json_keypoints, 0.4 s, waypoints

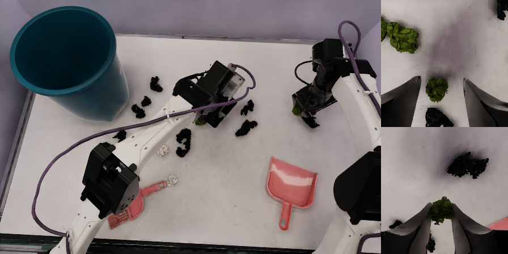R 469 -332 68, 16 -27 -95, -87 -49 0, 24. L 455 -50 40, 36 -31 -88, -65 -76 0, 59. Camera 147 2 763, 34 1 -94, 4 -100 1
{"right": {"points": [450.3, -299.8, 182.5, 488.2, -321.3, 68.5, 449.7, -343.0, 68.4]}, "left": {"points": [412.5, -13.2, 145.5, 429.6, -79.9, 39.6, 480.7, -19.9, 39.5]}}

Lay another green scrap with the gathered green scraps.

{"right": {"points": [450.4, -300.2, 182.9, 486.6, -322.1, 68.8, 451.9, -342.2, 68.7]}, "left": {"points": [406.7, -5.5, 182.9, 419.5, -73.4, 76.0, 475.0, -9.2, 75.6]}}
